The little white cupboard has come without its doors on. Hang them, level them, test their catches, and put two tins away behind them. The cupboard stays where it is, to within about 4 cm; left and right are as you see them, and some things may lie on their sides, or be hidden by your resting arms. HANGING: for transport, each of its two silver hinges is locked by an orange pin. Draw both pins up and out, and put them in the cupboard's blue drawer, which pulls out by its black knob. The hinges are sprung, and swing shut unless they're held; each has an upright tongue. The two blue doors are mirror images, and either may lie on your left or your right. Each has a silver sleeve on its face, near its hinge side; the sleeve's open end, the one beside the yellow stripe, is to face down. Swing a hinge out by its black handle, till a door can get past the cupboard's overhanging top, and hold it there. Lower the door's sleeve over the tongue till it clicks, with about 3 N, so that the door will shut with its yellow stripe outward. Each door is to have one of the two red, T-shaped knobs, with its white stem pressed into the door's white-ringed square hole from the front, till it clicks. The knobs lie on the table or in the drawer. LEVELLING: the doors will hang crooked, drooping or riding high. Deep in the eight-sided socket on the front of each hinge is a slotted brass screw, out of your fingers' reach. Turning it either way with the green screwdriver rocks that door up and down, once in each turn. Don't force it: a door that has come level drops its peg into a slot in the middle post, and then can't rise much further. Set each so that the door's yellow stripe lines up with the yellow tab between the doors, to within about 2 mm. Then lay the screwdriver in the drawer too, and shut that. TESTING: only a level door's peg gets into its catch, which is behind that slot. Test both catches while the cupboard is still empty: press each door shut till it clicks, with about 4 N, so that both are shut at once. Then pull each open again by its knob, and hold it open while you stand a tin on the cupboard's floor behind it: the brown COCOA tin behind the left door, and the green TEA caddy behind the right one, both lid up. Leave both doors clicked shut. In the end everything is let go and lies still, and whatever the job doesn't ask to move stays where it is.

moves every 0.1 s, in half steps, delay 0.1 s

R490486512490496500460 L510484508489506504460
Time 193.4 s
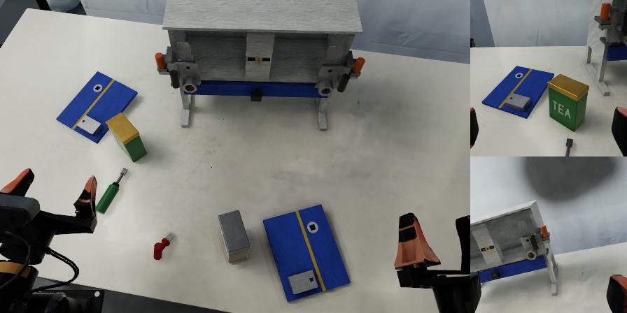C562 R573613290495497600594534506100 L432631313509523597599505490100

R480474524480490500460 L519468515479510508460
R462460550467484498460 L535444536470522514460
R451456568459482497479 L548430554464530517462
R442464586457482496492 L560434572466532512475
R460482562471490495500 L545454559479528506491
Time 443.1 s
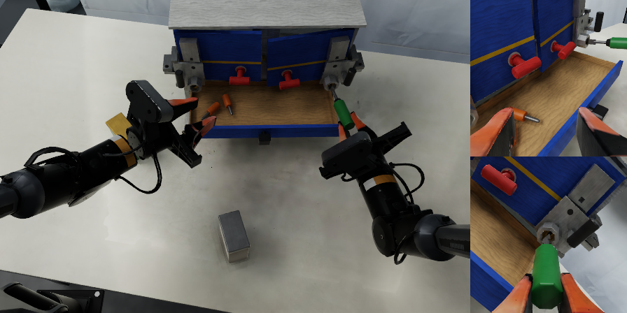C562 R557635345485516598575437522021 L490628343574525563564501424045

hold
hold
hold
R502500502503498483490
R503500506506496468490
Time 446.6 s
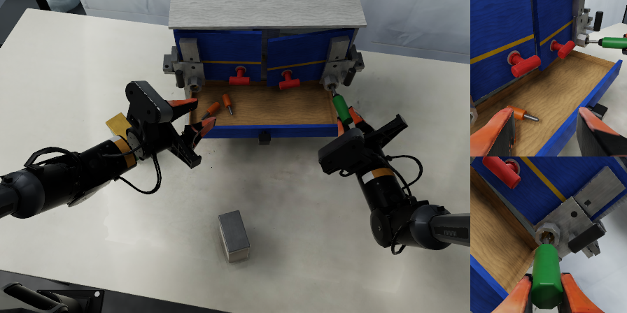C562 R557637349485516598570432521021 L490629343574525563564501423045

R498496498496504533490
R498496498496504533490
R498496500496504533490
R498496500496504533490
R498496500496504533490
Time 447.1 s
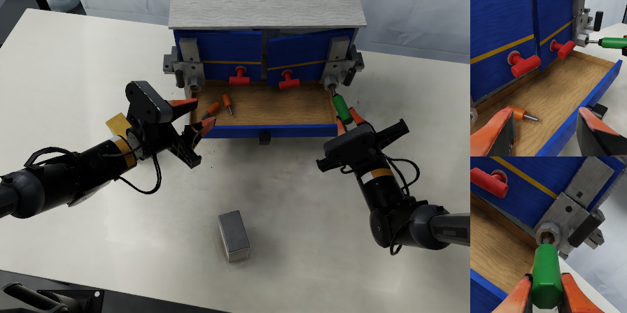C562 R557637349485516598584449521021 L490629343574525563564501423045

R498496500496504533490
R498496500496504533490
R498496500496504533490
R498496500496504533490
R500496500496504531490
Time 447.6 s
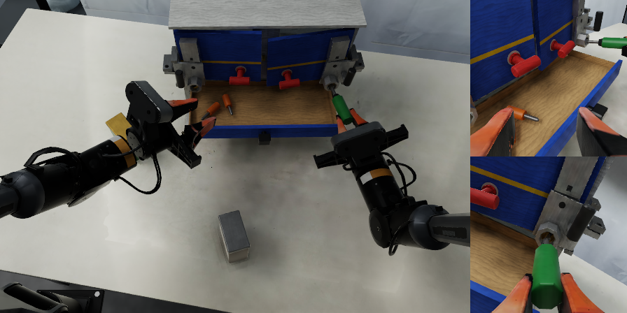C562 R557637349484516597593470520021 L490629343574525563564501423045

R500496500496504531490
R498496500496504533490
R498496498496504533490
R498496500496504533490
R500496500496504531490
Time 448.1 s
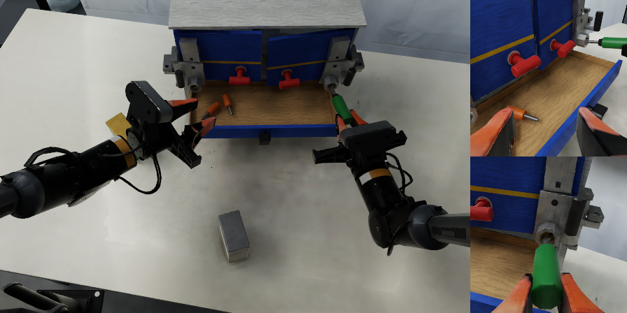C562 R556637349484516597598492517021 L490629343574525563564501423045

R500496500496504531490
R500496500498504523490
R500496500500502512490
R500496500
R502496500
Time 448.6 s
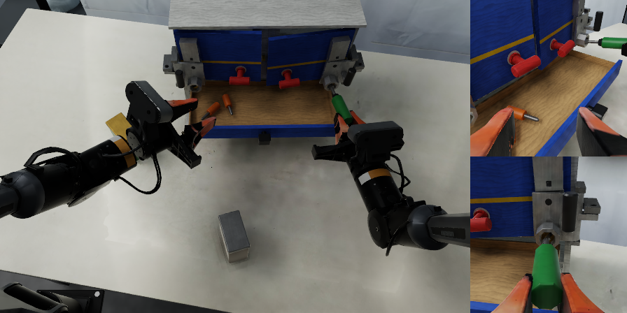C562 R556637349484516597599505515021 L490629343574525563564501423045

R502496500
R502496500
R502496500
R502496500
R500496500
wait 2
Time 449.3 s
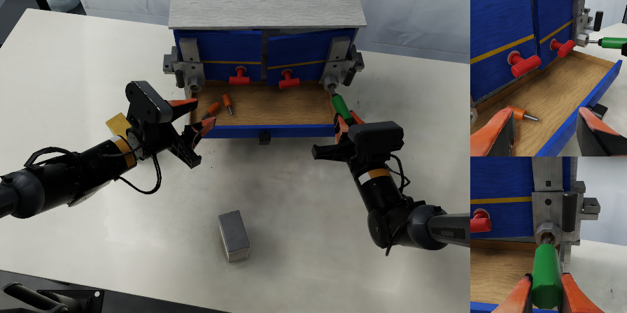C562 R556637349484516597599506515021 L490629343574525563564501423045

hold
hold
R500496500500502510490
R500496500498502521490
R500496502497504527490
R500496500495504529490
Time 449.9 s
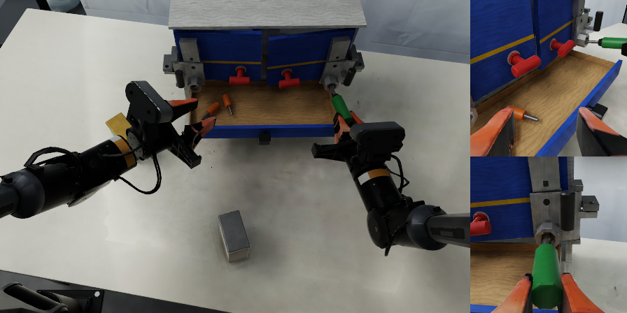C562 R556637348484516597598514514021 L490629343574525563564501423045

R498496500496504531490
R498496502496504531490
R500496502496504531490
R500496502496504531490
R500496502496504531490
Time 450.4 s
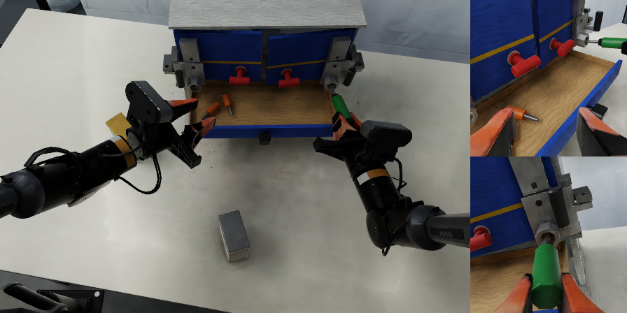C562 R555637348484515597593536510021 L490629343574525563564501423045

R500496502495504529490
R500494502495504529490
R500496502495504529490
R500496502494504532490
R500496502494504532490
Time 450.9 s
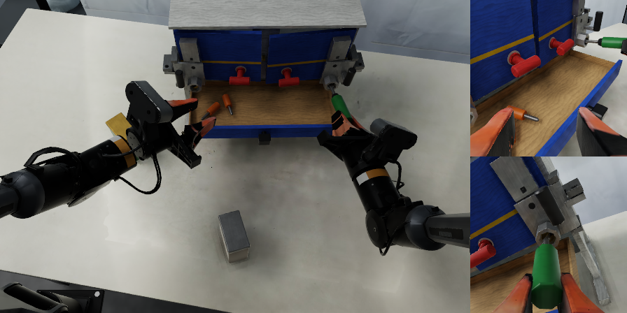C562 R555637348484515598583555506021 L490629343574525563564501423045

R500496502494504532490
R500496500493504530490
R502496500495504519490
R502496500497502509490
hold
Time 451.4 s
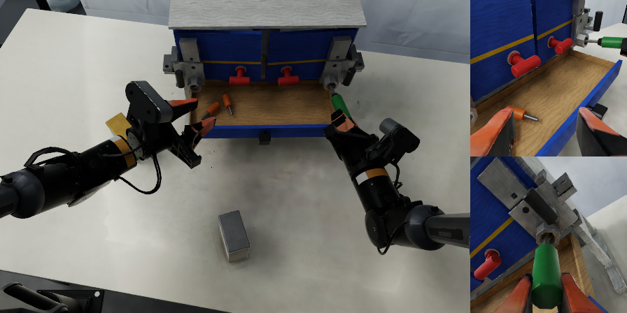C562 R555637349483515598572569502021 L490629343574525563564501423045

hold
hold
hold
hold
hold
hold
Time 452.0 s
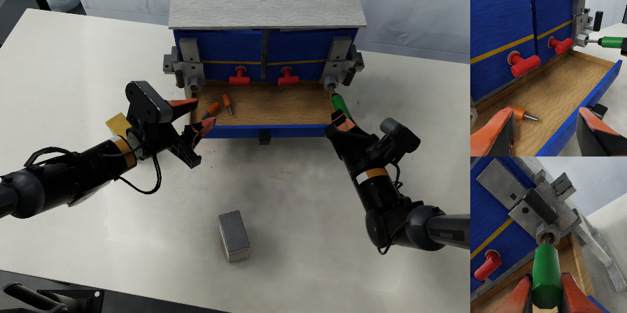C562 R555636348484515597572569501021 L490629343574525563564501423045

hold
hold
R502500500503502483490 L481484518501492504500
R502500498506502464490 L459466534499484508500
R498500480504500467490 L428446554502470512500
R496502464502498479490 L406428566504460511500
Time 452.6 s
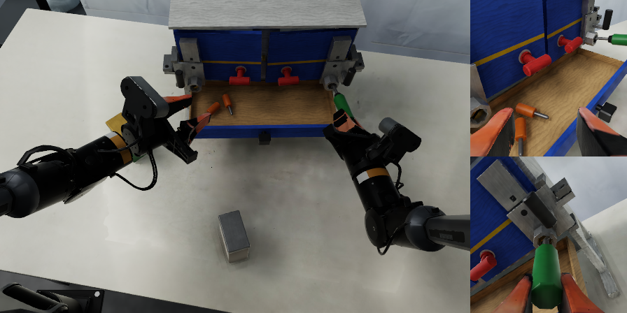C562 R556636348487515598580560501021 L485626347569527567570503428045

R446502459505490483490 L388432565504454511500
R399502461506482479490 L375440561504450511500
R366504457507476472490 L367456551500448512500
R361508452507476470490 L360468544500446510500
R364508445509476470490 L355482528494446509500
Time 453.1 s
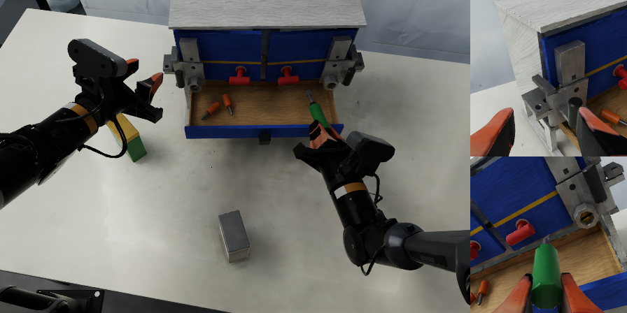C562 R537635340478513597586549513021 L460616359539531586589511456045

R367512441509476470490 L352492515487448506500
R372518432508478468490 L364500498482452503500
R375520425508478468490 L376504488482458501500
R373510448513492469490 L403502483486466501500
R369502475517504470490 L426498483489474498500
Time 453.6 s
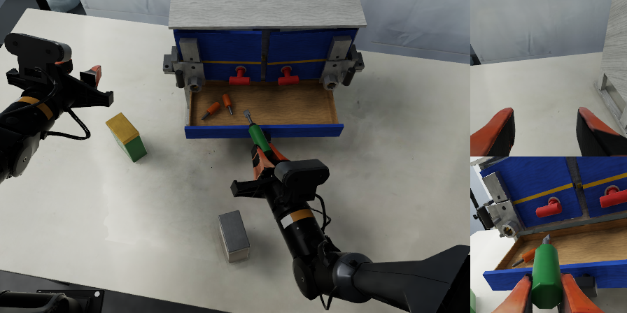C562 R510634327466511593590532530021 L433619359509543590598512485045

R381498518516522477490 L451492489493482497500
R400502545513536481490 L466488492495486497500
R419516557505542485490 L481484497500492498500
R431530555497544486490 L489482498
R452536551494534489490 L496482501
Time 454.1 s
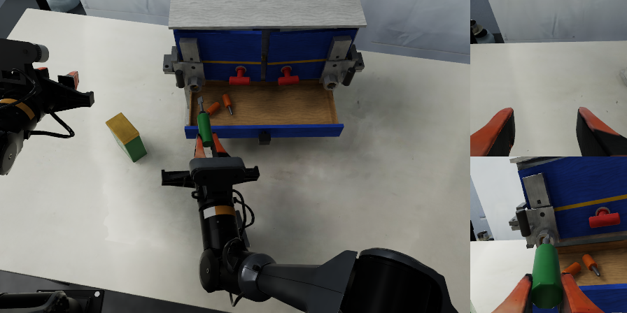C562 R488633336489505599597523509021 L426620357501547588599510493046

R468536548494522489490 L498484500
R486528535496510491490 L498484500
R495522527498502490490 L498484500
R499520514499500492490 L498486500
R495520505499498492490 L498492500
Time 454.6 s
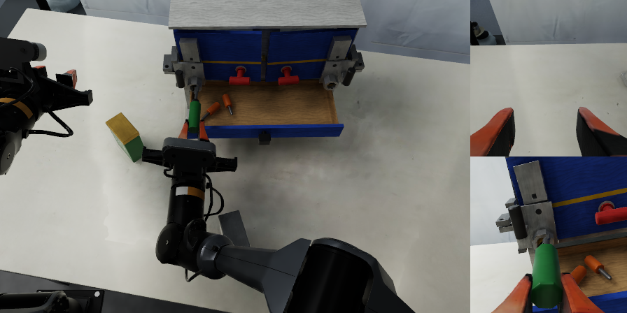C562 R485635343500507600598521498021 L426618357501546589599510494046

R490520502499496492490
R492518499499496492490
R492518499497496492490
R492518499497496492490
R492516499499496494490
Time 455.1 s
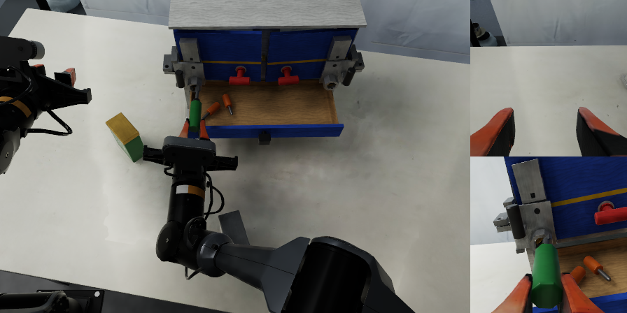C562 R485636343500508600598519498021 L426618357501546589599510494046

R494512499
R496504499
R496498499
hold
hold
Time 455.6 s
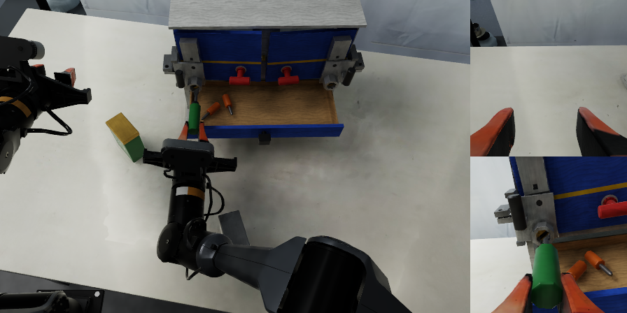C562 R484638343499508600598518499021 L426618357501546589599510494046

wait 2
R496502503
R491502508
R493502505
R497502505
R501502504
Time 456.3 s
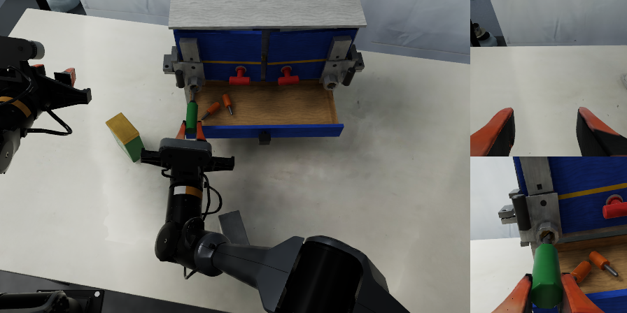C562 R483638343499508600598518500021 L426618357501546589599510494046

hold
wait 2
R501502506
R504502509
R504502513
R503500514
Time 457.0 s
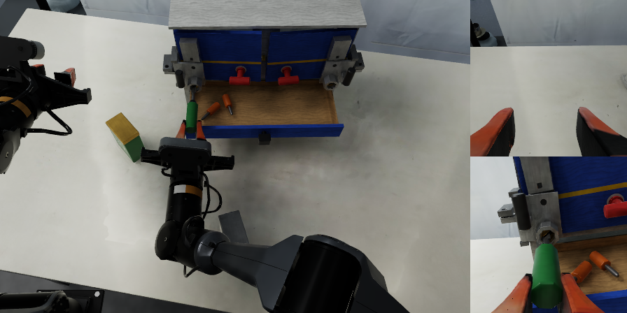C562 R483638345499508600598518500021 L426618357501546589599510494046

R502500510
R501500504
hold
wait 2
R500498500500498510490
R500498502500498520490
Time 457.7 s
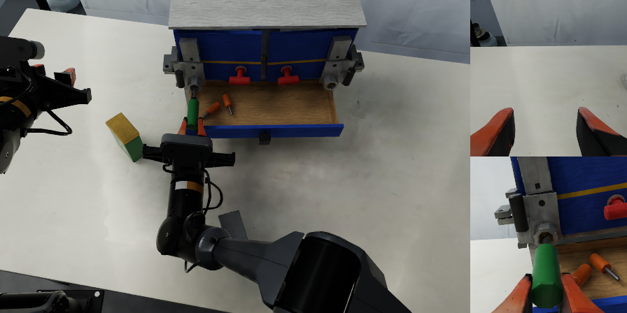C562 R484638346499508600598518500021 L426618357501546589599510494046

R500498502497500527490
R502496502497500531490
R502496500498500533490
R504496499497502537490
R504494499497502537490
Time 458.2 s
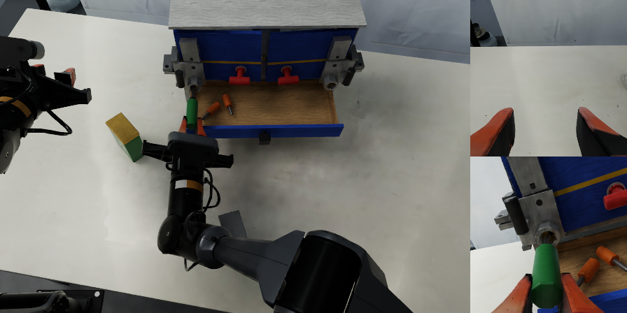C562 R483639346497508600593536500021 L426618357501546589599510494046

R504494499497502537490
R502494500497502537490
R502496500497502539490
R504496499499502539490
R504496499499502539490
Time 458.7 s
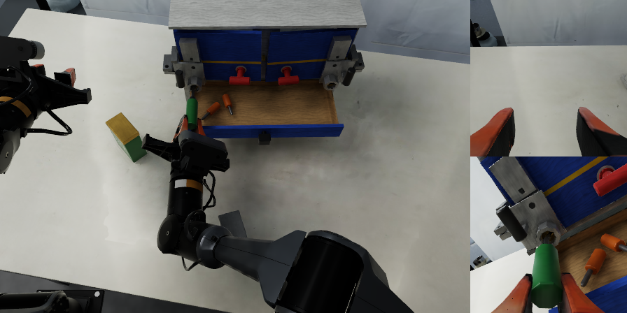C562 R483638346497509600582557498021 L426618357501546589599510494046

R504496499497504537490
R504496499497504537490
R504496499497502537490
R504496499497502539490
R504496499497504539490
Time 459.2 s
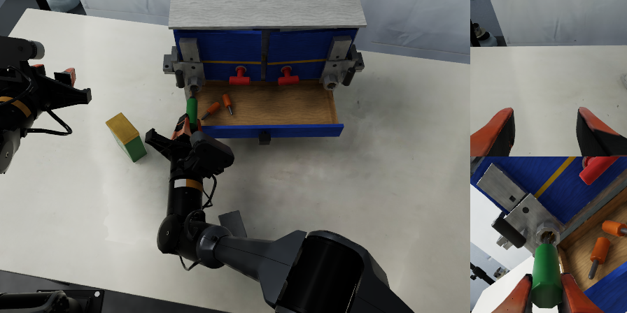C562 R482638346496508600566575496021 L426618357501546589599510494046

R504496499497504539490
R504496499497504539490
R504496499497504539490
R504496499497504539490
R504496499497502539490
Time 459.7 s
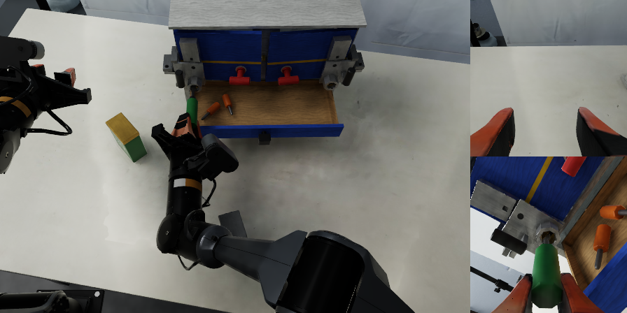C562 R482638346496508600546589495021 L426618357501546589599510494046

R504496499497502539490
R504498499497504537490
R504498499496502525490
R504498499499502514490
R504498499497502509490
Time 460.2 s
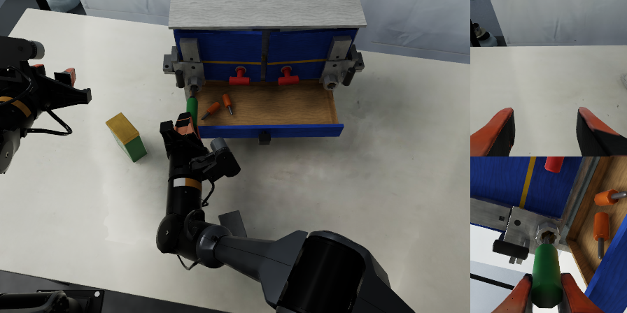C562 R482637346496508600528596494021 L426618357501546589599510494046

R504500499497502507490
R504500499
R504498499
hold
hold
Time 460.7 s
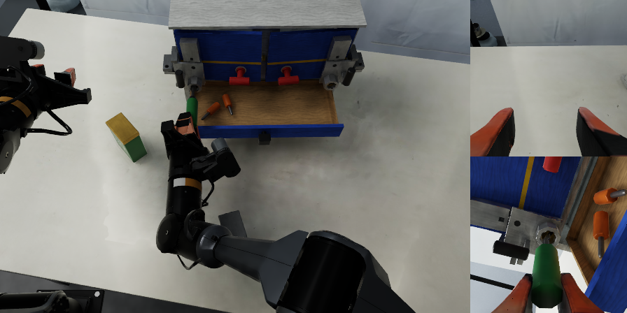C562 R482637346496508600527596493021 L426618357501546589599510494046

hold
hold
hold
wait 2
R502500500500500510490
R502500500500502522490
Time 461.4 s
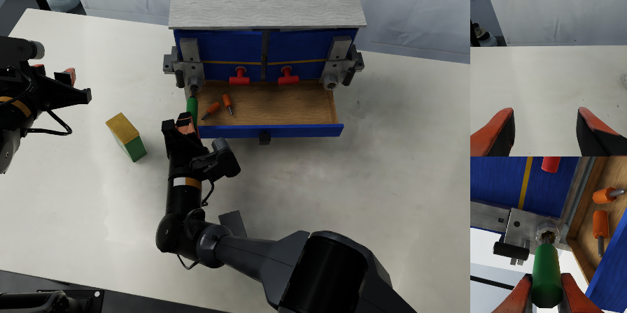C562 R482637346496509600524597492021 L426618357501546589599510494046

R502500500501502528490
R502500500499502531490
R504500499500504533490
R504500499500504533490
R502500502500504533490
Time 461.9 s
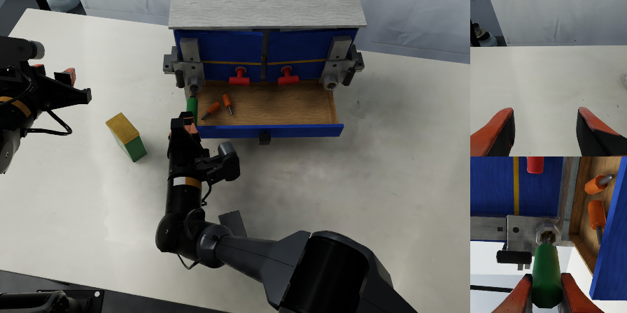C562 R482636346496509600501600491021 L426618357501546589599510494046

R502500502500504533490
R502500500500502533490
R504500501500502533490
R504500501500502533490
R504502499502502532490
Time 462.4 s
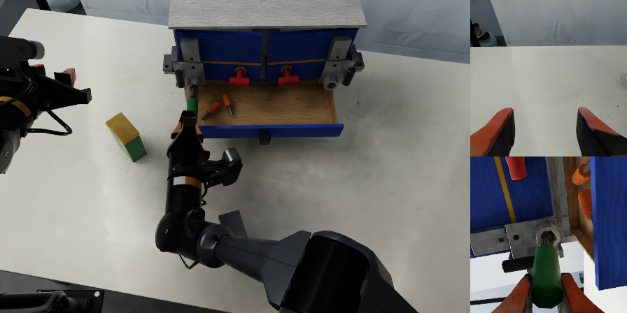C562 R482636346497508600477597491021 L426618357501546589599510494046

R504502499501502530490
R504502499501502530490
R502502500501502530490
R502500500501502530490
R502502500501502518490
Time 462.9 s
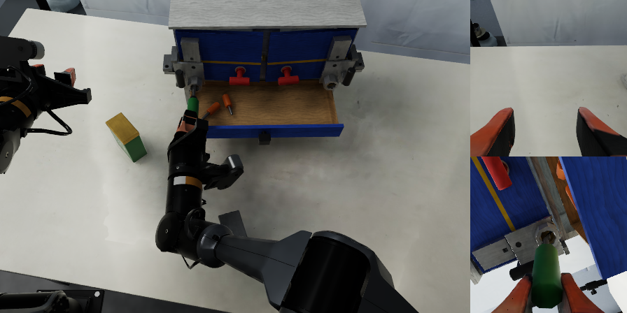C562 R482636346497508600454588492021 L426618357501546589599510494046

R502502500501500508490
hold
hold
hold
R504502501501496508490
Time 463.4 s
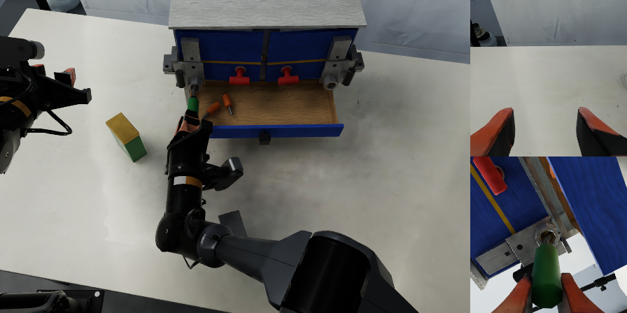C562 R482636346497508600450586492021 L426618357501546589599510494046

R507502503501494516490
R504498501501494514490
R500494502501496508490
R498494502
R498494502
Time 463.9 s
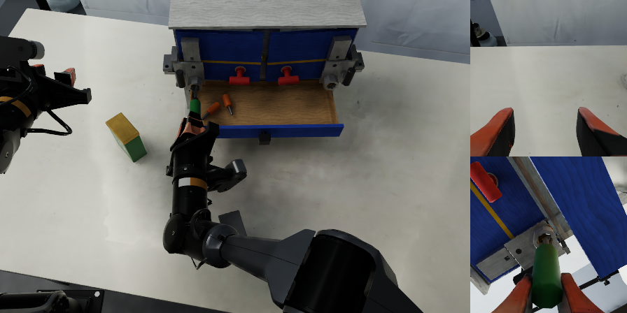C562 R483637346495508600444583491021 L426618357501546589599510494046

R498494502
R498494502
R498494502
R498496502
R498494502
R498496502
R498496502
R498496502
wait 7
R499498496502498487490
R499498492503498473490
R495496472503494473490
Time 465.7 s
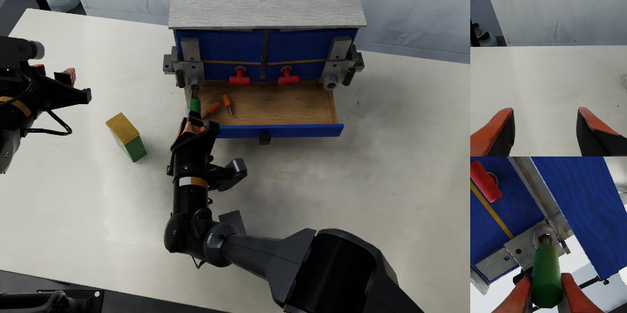C562 R483637346494508600448585490021 L426618357501546589599510494046

R489496453504492479490
R466484425511472472490
R442468403519454460490
R445434431534444451490
R462410468546444449490
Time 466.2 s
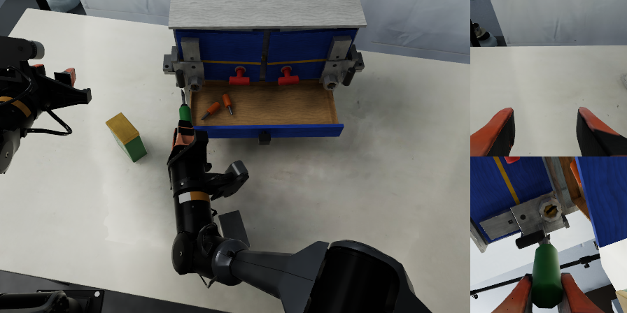C562 R477630335474501597468594491021 L426618357501546589599510494046

R495402515554454450490
R525404546556466449490
R547416555557472445490
R558426548560474438490
R567450533558476430490
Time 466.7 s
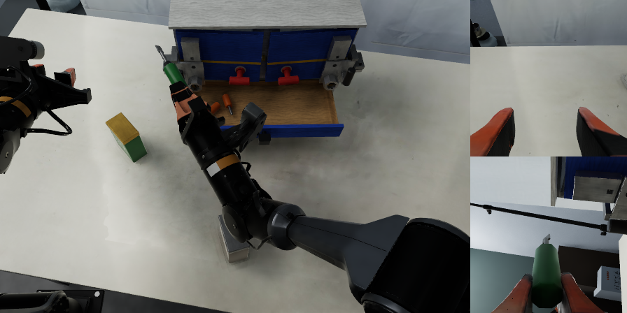C562 R483607346446479581501597525021 L426618357501546589599510494046

R573468521555478425490
R581496508549480422490
R587516500546482418490
R596540493540484416490
R603556487535486414490
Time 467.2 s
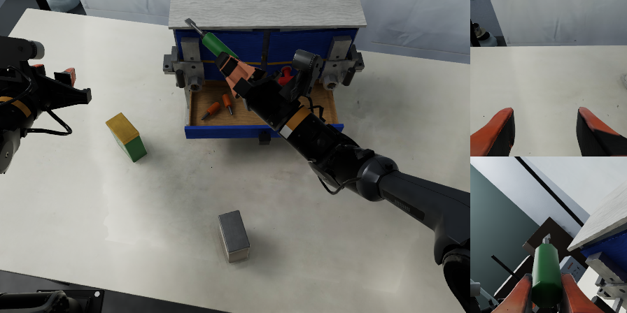C562 R503602350425488565540569560021 L426618357501546589599510494046

R609572482530490417490
R610578480524492420490
R601594488518492421490
R591604498516492422490
R553618521513490428490
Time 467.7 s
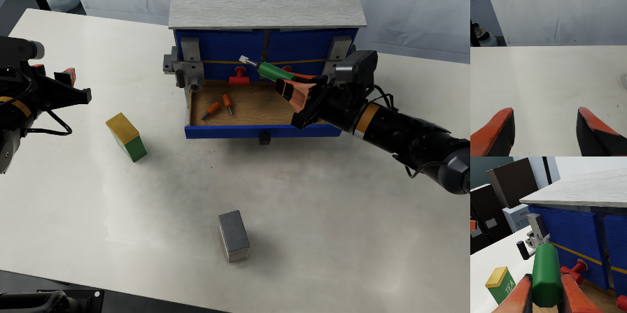C562 R527616348422521559563525573021 L426618357501546589599510494046

R518622543513488437490
R489614549509492458490
R473606543504496475490
R463584529500496490490
R464564523
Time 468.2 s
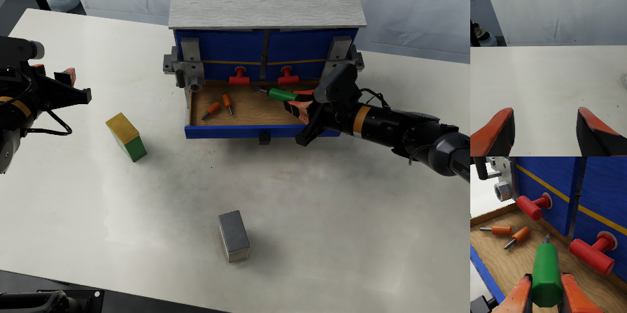C562 R528637355428541557562500578021 L426618357501546589599510494046

R472542515
R479528510
R485518505
R486514503
R486514503496502503514
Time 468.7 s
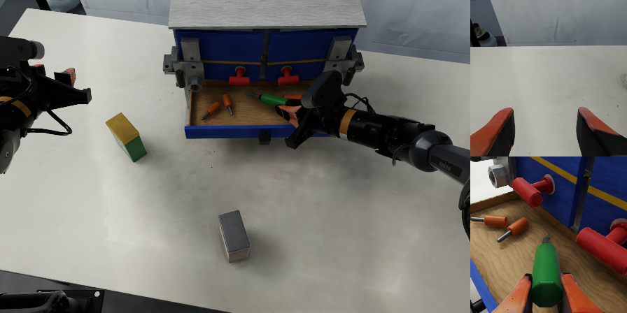C562 R526641357428541557562499579021 L426618357501546589599510494046

R486514503496502503514
R488514500496502503510
R488516500
R492514499
R496510499
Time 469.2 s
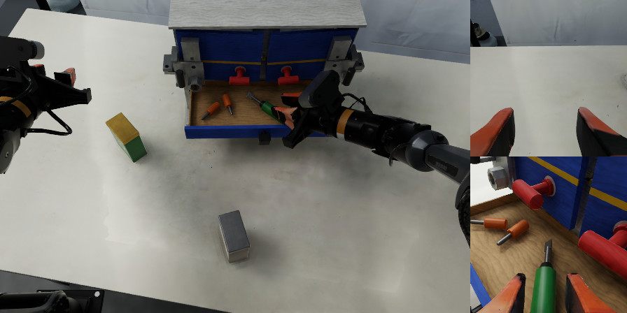C562 R525642358428540557562501578033 L426618357501546589599510494046

R505494493
R510478488
R519460482
R524444475
R527450479
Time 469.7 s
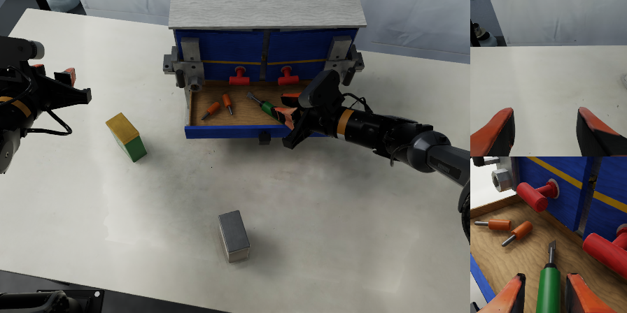C562 R526638356428540556562501579033 L426618357501546589599510494046

R521462482
R514478487
R508488490
R507492493
R505492493
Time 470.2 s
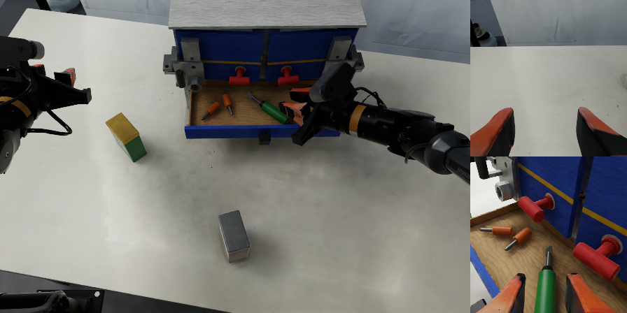C562 R528634355428541557562500578033 L426618357501546589599510494046

R505492493
R503492493
R501494496
hold
hold
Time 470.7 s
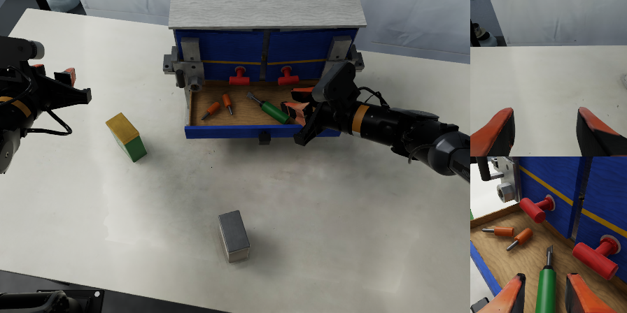C562 R529633354428540556562501578033 L426618357501546589599510494046

hold
hold
R483488483493514497467
R465476466487528494467
R456480471484548493482
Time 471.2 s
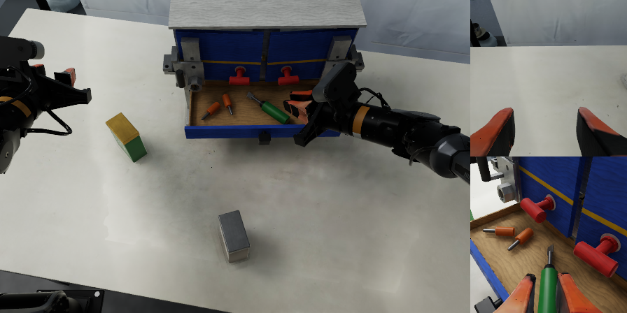C562 R527631351432543559566502575000 L426618357501546589599510494046

R454488484487562494500
R466530468474566489500
R475566440458562483500
R490594423451554478500
R499606417451550476500
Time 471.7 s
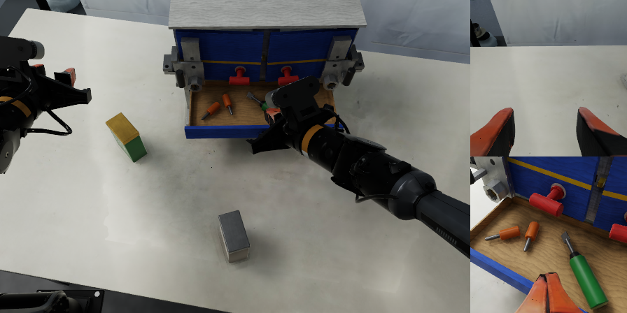C562 R517636342463561570590506543000 L426618357501546589599510494046

R506594456466546480500
R511586494478540482500
R509554539492526487500
R504524564503512491500
R501506583507504495500
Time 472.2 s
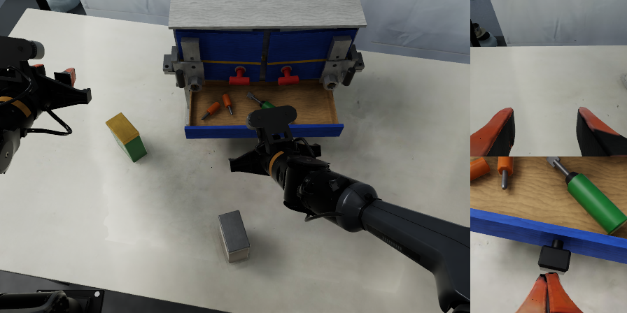C562 R518650340484573566598503520000 L426618357501546589599510494046

R503500593509502496500
R502500599509500496500
R502500599508498497500
R500500591508498499500
R499500582508498499500
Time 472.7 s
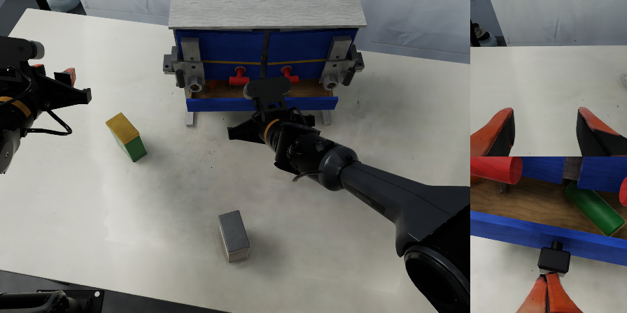C562 R518650358485570570598502519000 L426618357501546589599510494046

R499502563
R499502551
R500502535
R500504524
R499498494
